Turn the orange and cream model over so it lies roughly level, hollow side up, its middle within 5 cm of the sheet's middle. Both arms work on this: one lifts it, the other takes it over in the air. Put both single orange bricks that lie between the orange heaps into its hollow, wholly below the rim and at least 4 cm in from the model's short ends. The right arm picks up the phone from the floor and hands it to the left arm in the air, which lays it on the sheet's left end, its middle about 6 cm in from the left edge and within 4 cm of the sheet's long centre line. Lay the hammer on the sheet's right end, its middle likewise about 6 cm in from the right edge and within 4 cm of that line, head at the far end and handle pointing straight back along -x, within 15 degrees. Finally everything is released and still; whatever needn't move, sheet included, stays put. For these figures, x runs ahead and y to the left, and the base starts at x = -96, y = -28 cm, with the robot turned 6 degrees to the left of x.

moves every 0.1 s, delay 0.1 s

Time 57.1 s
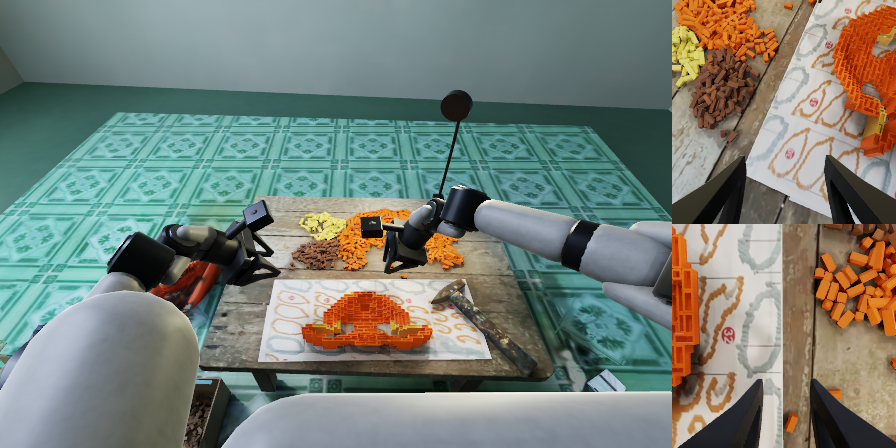C546 R527649362461592498499501600029e589566293 L469629348566571526537500407049e423588246

R506497516501499499500
R503498512
R502498510501498500500
R504498510
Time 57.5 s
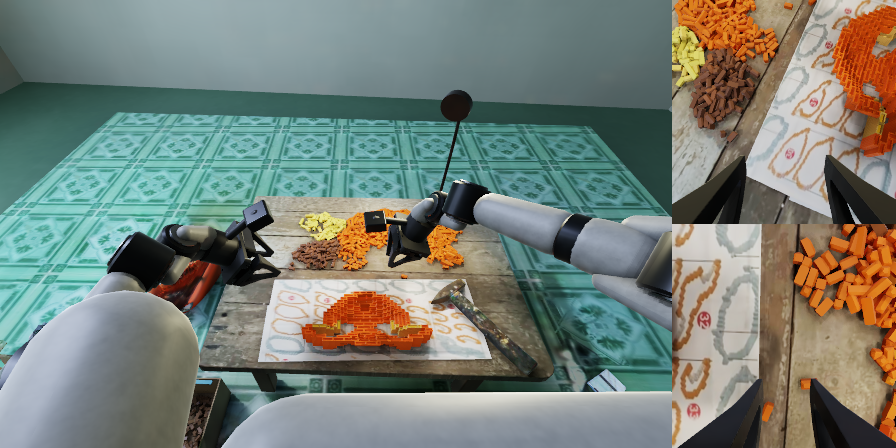C546 R529650366462592498497501600029e586566295 L469629348566571526537500407049e423588246

R504498510
R503498510500499499500
R502497508
R500495506
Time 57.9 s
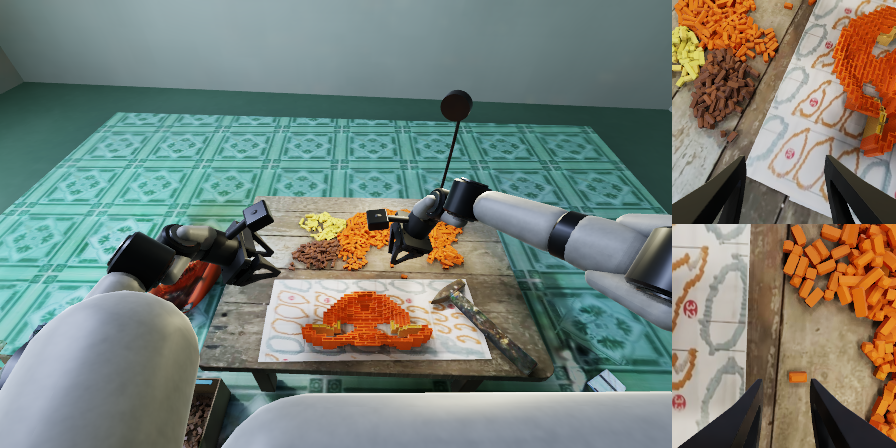C546 R530650368463593497495501600029e585566296 L469629348566571526537500407049e423588246

R500496504
R501497504
R501497504
R501497503
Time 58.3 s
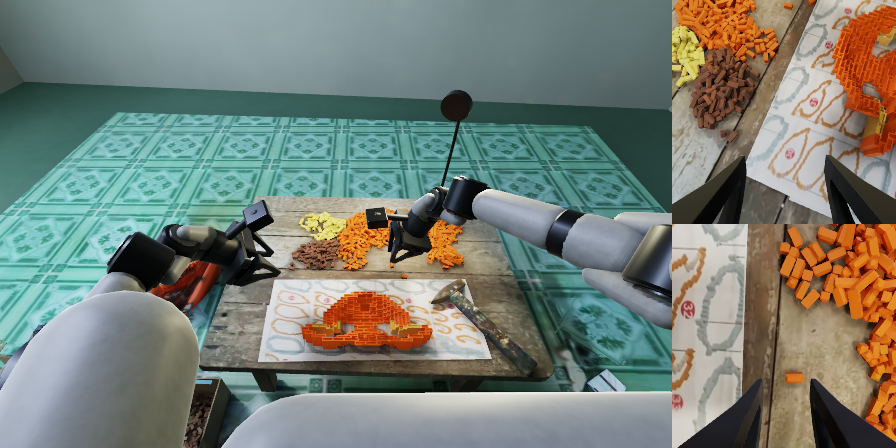C546 R530650369462593497495501600029e584566296 L469629348566571526537500407049e423588246

R501497502
R501498502
hold
hold
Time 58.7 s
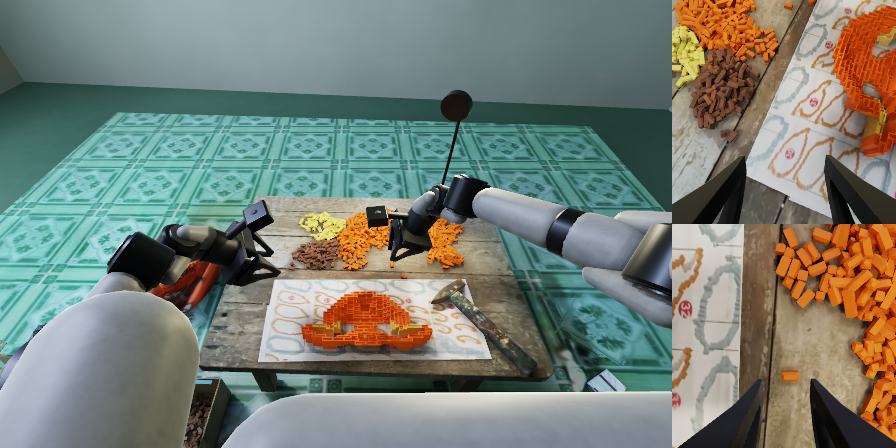C546 R530649370462593498495501600029e584565296 L469629348566571526537500407049e423588246

hold
hold
R501507500
R502513501
R501514501
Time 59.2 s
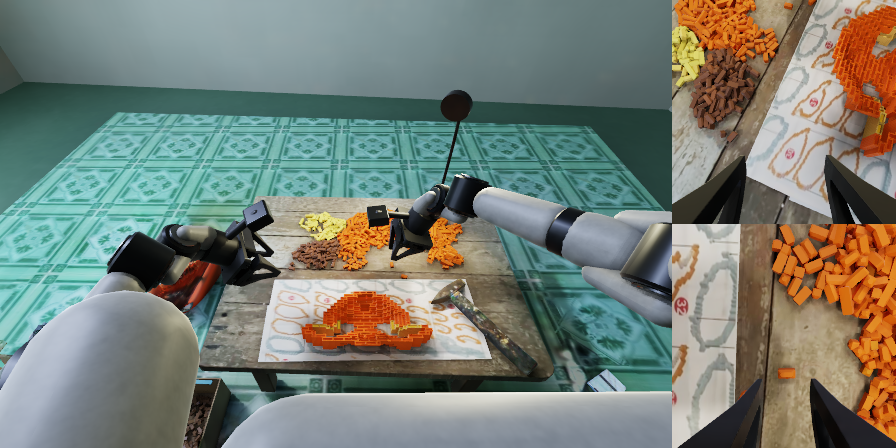C546 R531650371463593498495500600029e583566296 L469629348566571526537500407049e423588246

R498513498
R498510499
R499506500
R499506500
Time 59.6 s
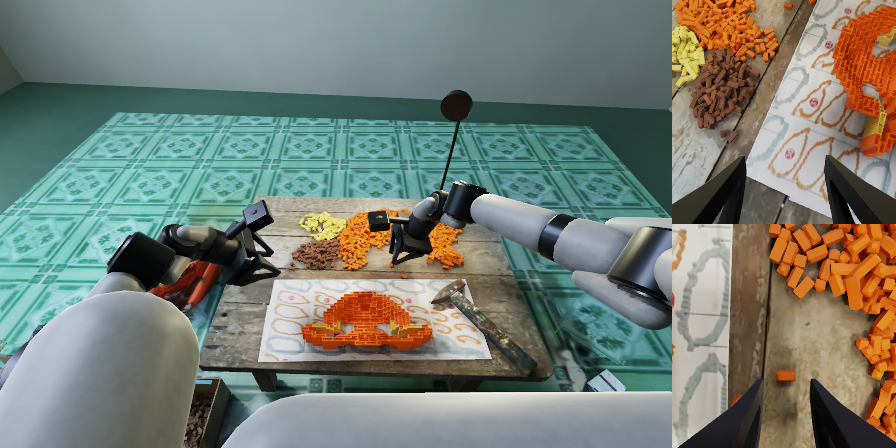C546 R531654370463593497495501600029e581568297 L469629348566571526537500407049e423588246

R499508500
R498510499
R498508499
R498505500
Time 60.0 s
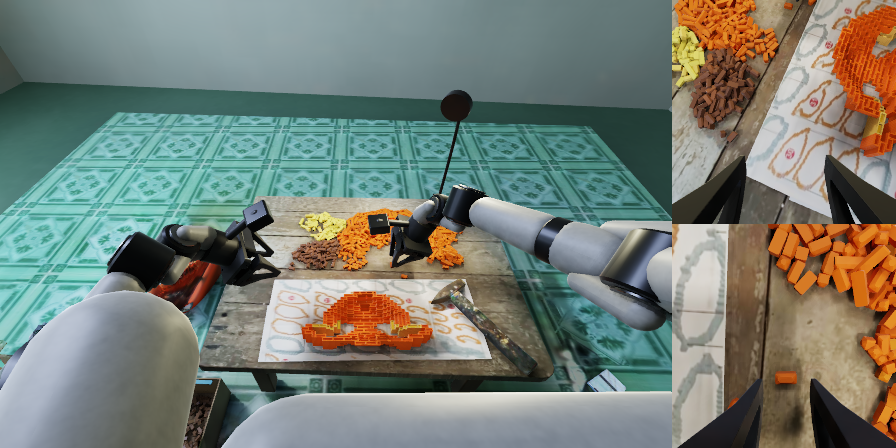C546 R531657370463593497495501600029e580568297 L469629348566571526537500407049e423588246

R499502502
R499501501
hold
hold
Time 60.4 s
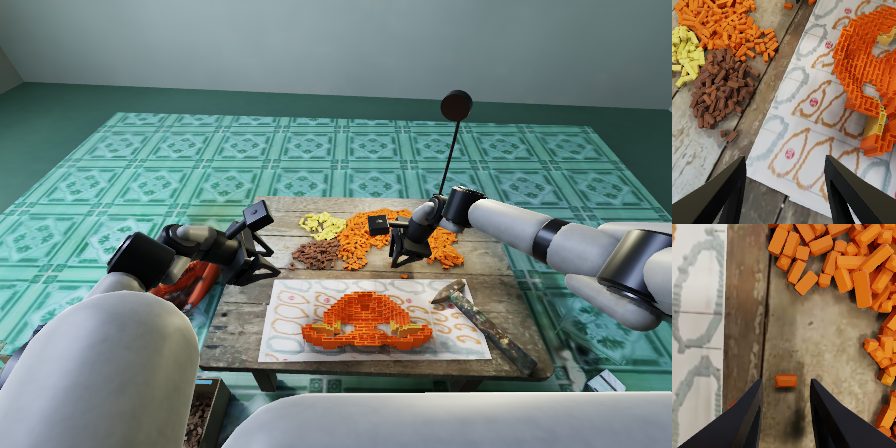C546 R531657370463593497495501600029e580569297 L469629348566571526537500407049e423588246

R499502500
hold
hold
hold
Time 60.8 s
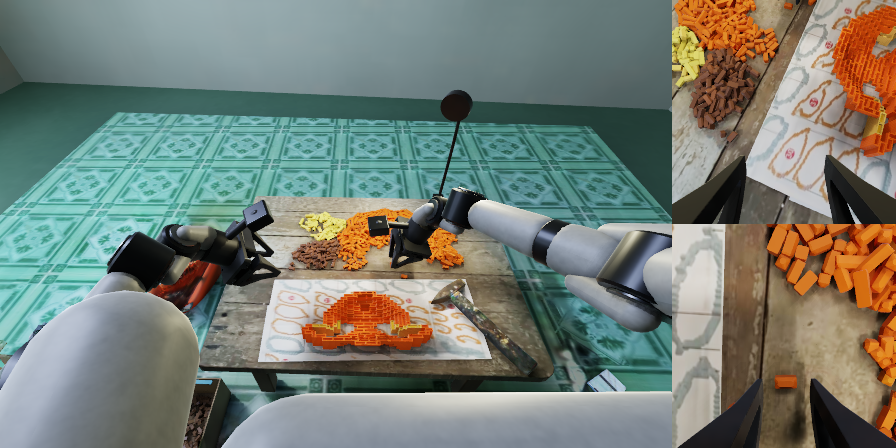C546 R531657370463593498495501600029e580569297 L469629348566571526537500407049e423588246

hold
R499502500
R498505499
R498506499
R499505499
R501504501
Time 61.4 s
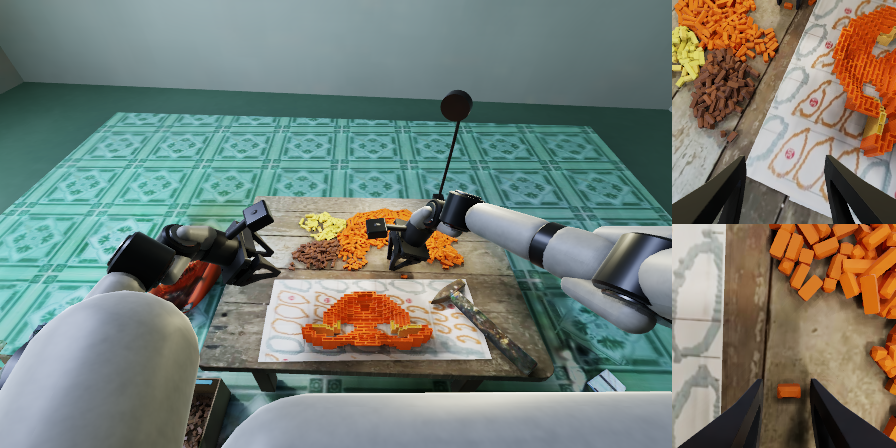C546 R530659370463593497495501600029e579570297 L469629348566571526537500407049e423588246

R500502502501500500483
R500501501501500500483
R500500500500500500491
hold
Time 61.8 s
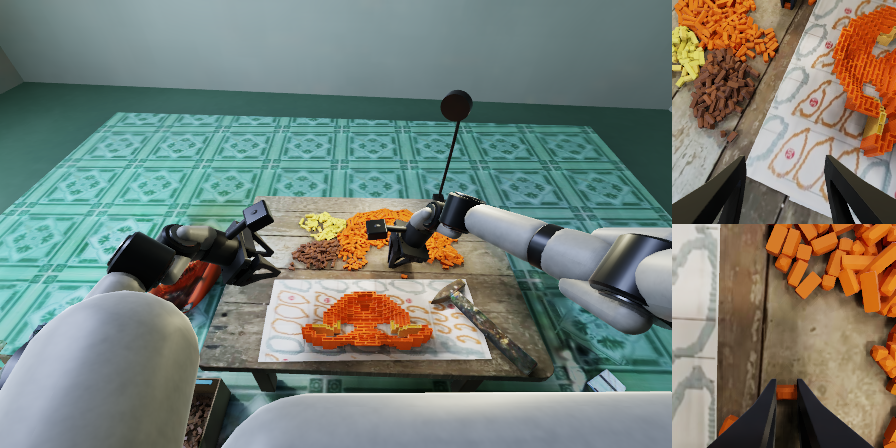C546 R530660370463593498496500600012e579570297 L469629348566571526537500407049e423588246

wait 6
R500498500
R500497500
R500495500
R500492501
R502495500
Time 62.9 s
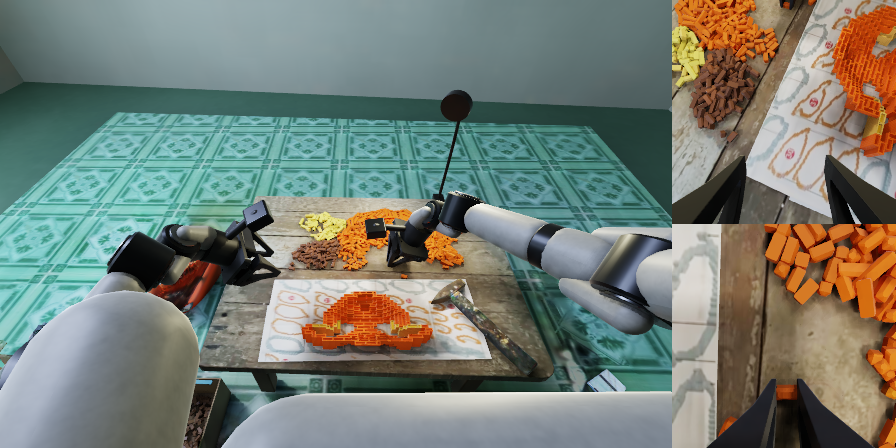C546 R530658371462592499496499600012e579570297 L469629348566571526537500407049e423588246

R502497500
R501498500
hold
hold
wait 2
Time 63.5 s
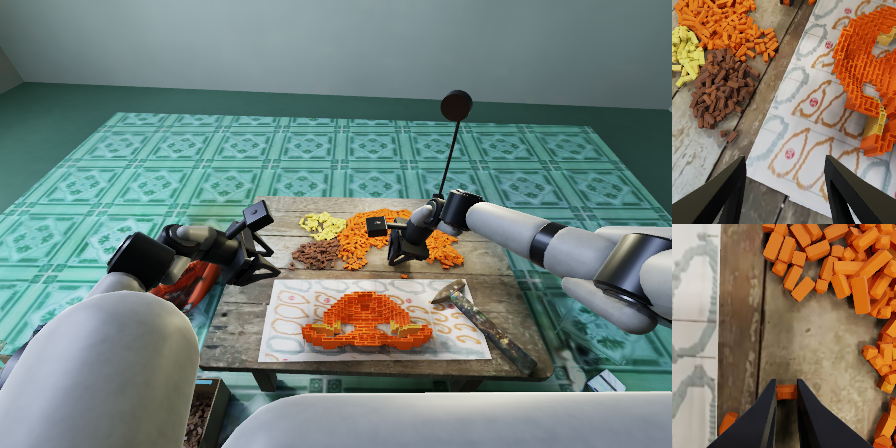C546 R530658371462592499496500600012e580570296 L469629348566571526537500407049e423588246

hold
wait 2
R500494499
R500488500
R499472496
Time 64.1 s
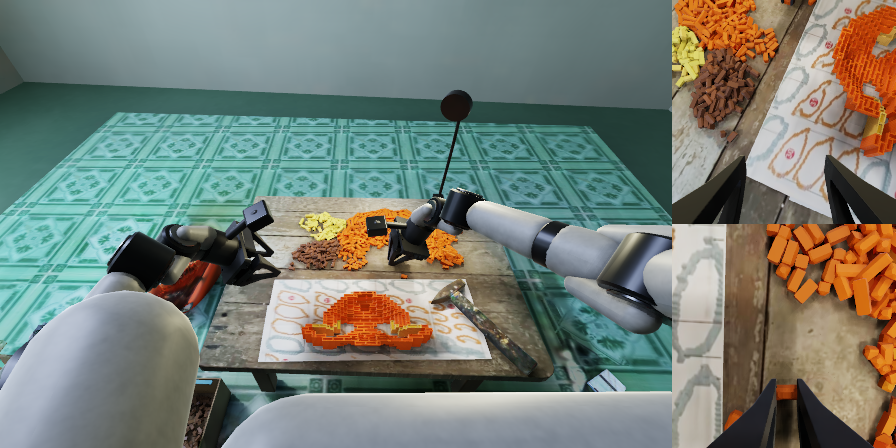C546 R530656370462592498496500600012e582568296 L469629348566571526537500407049e423588246

R497459492501500501500
R493470482
R492488475501500501500
R490501471
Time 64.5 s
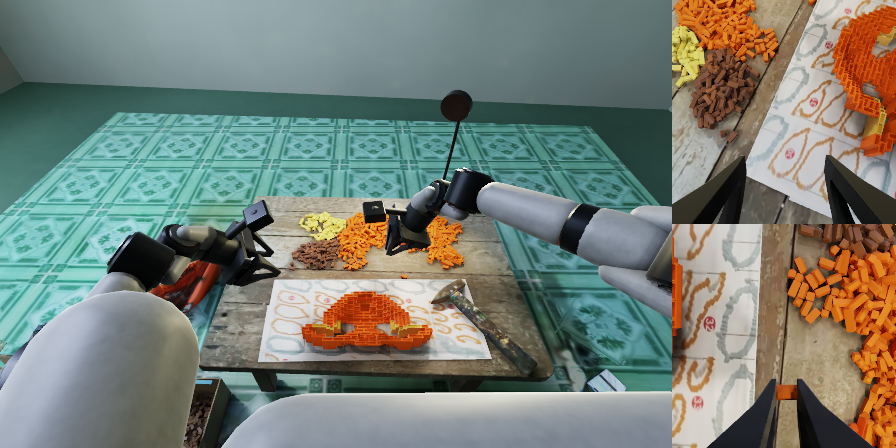C546 R526643364460592499494499600012e589563294 L469629348566571526537500407049e423588246

R489504469
R487501471501501501500
R486501472501501502500
R487502471500501502500
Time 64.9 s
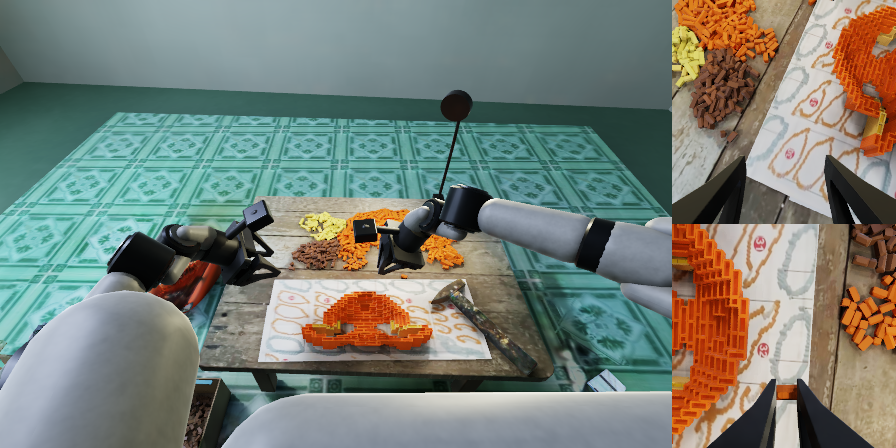C546 R520643351459591498494499600012e594564290 L469629348566571526537500407049e423588246

R487502470
R487501471500501502500
R486505472
R489509474501501501500
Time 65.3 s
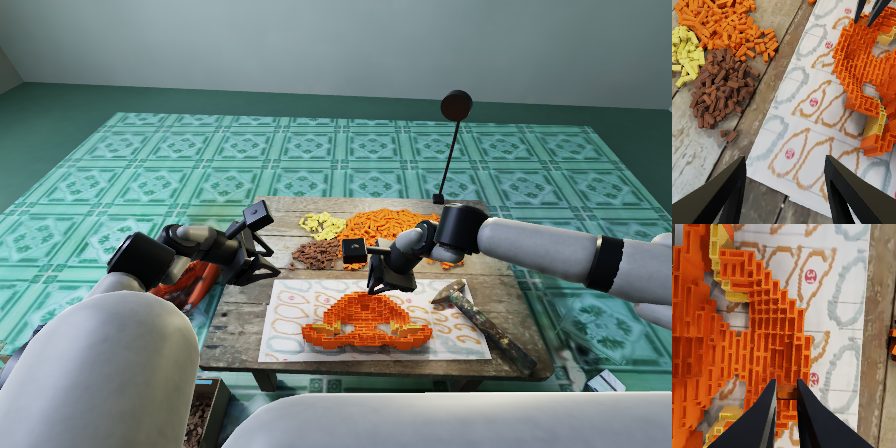C546 R514643339457590498495499600012e596565286 L469629348566571526537500407049e423588246

R488510476
R492506486501500501500
R497509496
R499513501
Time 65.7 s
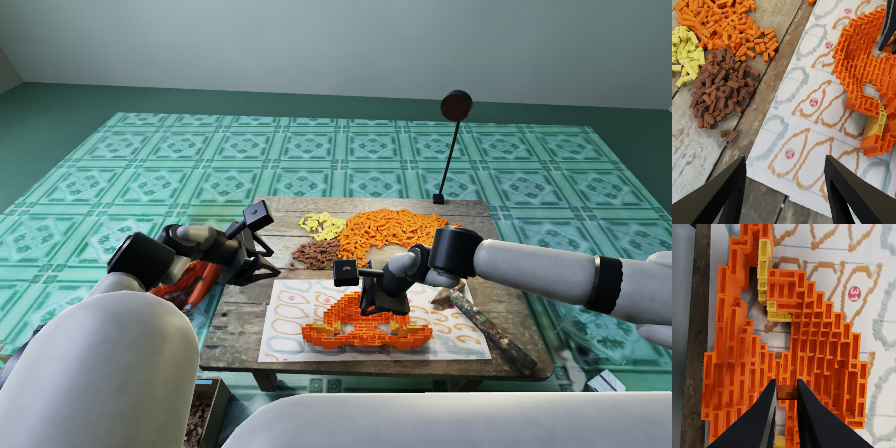C546 R511646331456590498495500600012e597568284 L469629348566571526537500407049e423588246

R500515501
R500514501
R498509501
R498508502
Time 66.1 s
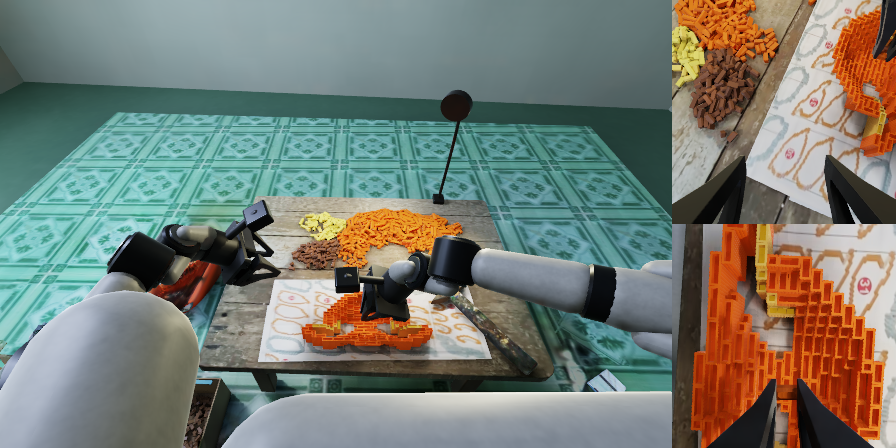C546 R512651331456590498495500600012e596570284 L469629348566571526537500407049e423588246

R498508502
R499509502
R499510502
R499508502
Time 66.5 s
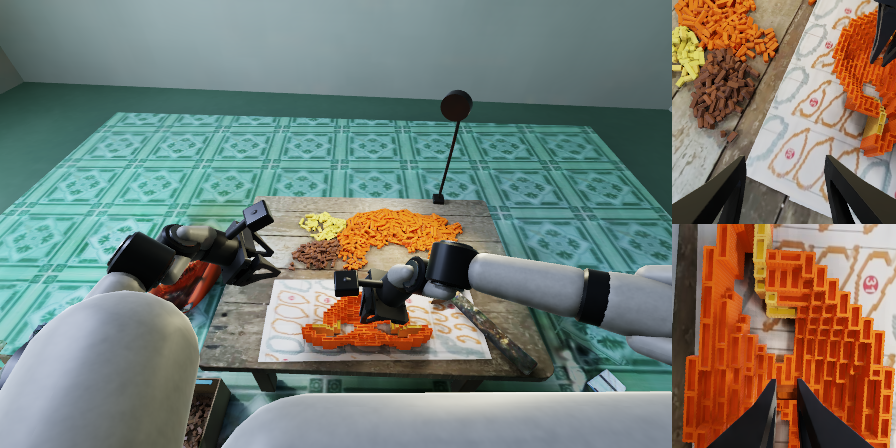C546 R511654331456590498495500600012e595571284 L469629348566571526537500407049e423588246

R499504502
R499501503
R499501503
R499501503
R500501503
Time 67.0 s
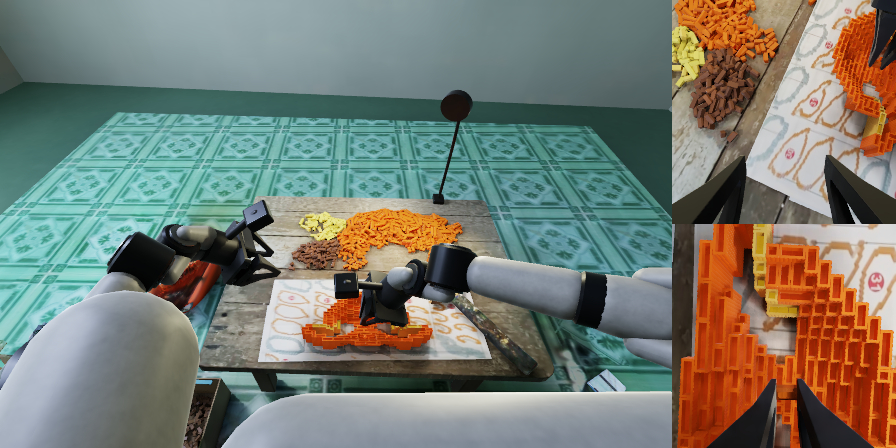C546 R511654331456590498495500600012e595572284 L469629348566571526537500407049e423588246

R500502502
hold
hold
hold
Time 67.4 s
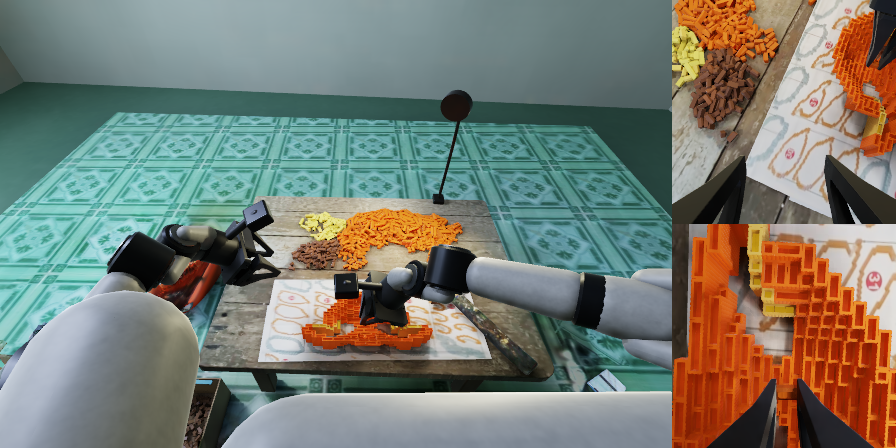C546 R511655331456590498495499600012e595572284 L469629348566571526537500407049e423588246

hold
hold
R500500500500500501509
R500500500500500500509
R501501499499501500506
